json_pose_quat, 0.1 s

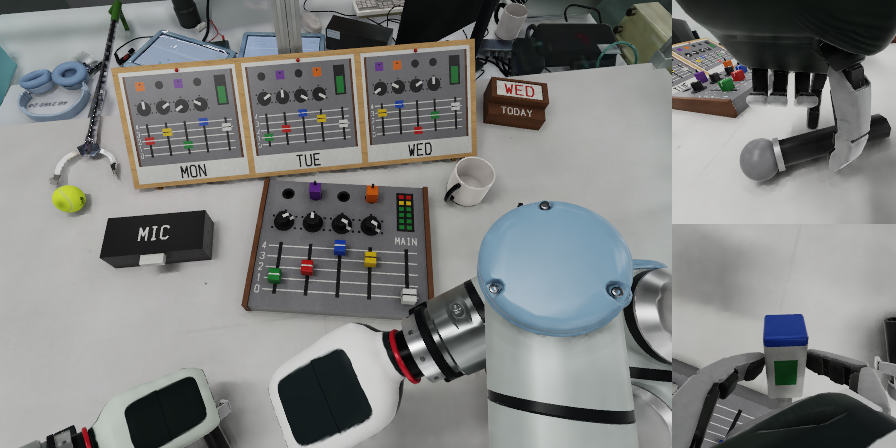R 147 4 210, 0 0 -100, -26 97 0, 31, tips 26 106 205, 30 150 206, 11 102 144, -14 105 142, -31 108 141. L 178 244 25, 4 3 -100, 48 -88 -1, 59, tips -33 87 216, -35 158 216, -14 98 148, 10 103 143, 26 109 141. Camera 157 -4 779, 46 -5 -89, -12 -99 0
{"right": {"position": [0.147, 0.004, 0.210], "rotation": [0.001, -0.131, 0.991, 0.000], "gripper": 0.031, "thumb": [0.026, 0.106, 0.205], "index": [0.030, 0.150, 0.206], "middle": [0.011, 0.102, 0.144], "ring": [-0.014, 0.105, 0.142], "little": [-0.031, 0.108, 0.141]}, "left": {"position": [0.178, 0.244, 0.025], "rotation": [0.009, -0.969, -0.248, -0.023], "gripper": 0.059, "thumb": [-0.033, 0.087, 0.216], "index": [-0.035, 0.158, 0.216], "middle": [-0.014, 0.098, 0.148], "ring": [0.010, 0.103, 0.143], "little": [0.026, 0.109, 0.141]}}

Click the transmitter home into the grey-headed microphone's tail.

{"right": {"gripper": 0.000, "thumb": [0.027, 0.105, 0.205], "index": [0.029, 0.149, 0.206]}, "left": {"position": [0.178, 0.243, 0.023], "rotation": [0.008, -0.969, -0.248, -0.022], "gripper": 0.060}}
